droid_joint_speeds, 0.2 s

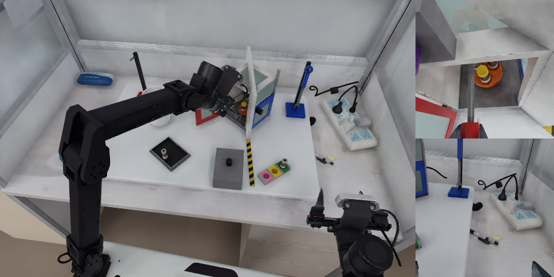R joints 6 1 0 -3 5 -6, 243 -293 102, 100 2 -9, 3 -99 10, 88. L joints -31 112 97 -23 -2 10, 490 24 132, 66 -36 -65, -57 -81 -13, 12. Camera -110 -37 710, 61 13 -78, 18 -98 -2

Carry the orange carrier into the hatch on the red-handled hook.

[0.00, 0.00, 0.00, 0.00, 0.00, 0.00, 0.00, 0.02, -0.38, -0.54, 0.17, 0.01, 0.01, 1.00]
